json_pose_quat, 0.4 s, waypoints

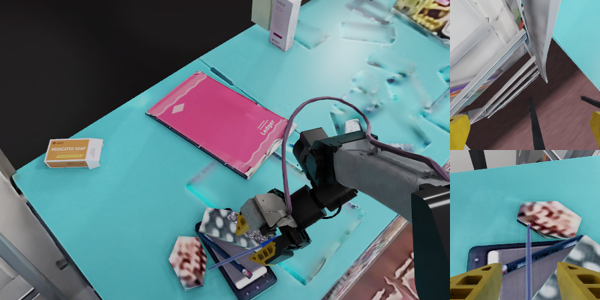R 357 -92 69, -25 80 -55, 92 37 11, 43. L 273 351 307, 43 -1 -90, -1 -100 1, 94. Camera 68 -33 698, 61 -4 -79, -7 -100 0
{"right": {"position": [0.357, -0.092, 0.069], "rotation": [0.363, -0.471, -0.743, -0.308], "gripper": 0.043}, "left": {"position": [0.273, 0.351, 0.307], "rotation": [0.005, 0.975, -0.002, 0.220], "gripper": 0.094}}

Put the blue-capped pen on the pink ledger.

{"right": {"position": [0.362, -0.095, 0.031], "rotation": [0.345, -0.474, -0.750, -0.307]}}
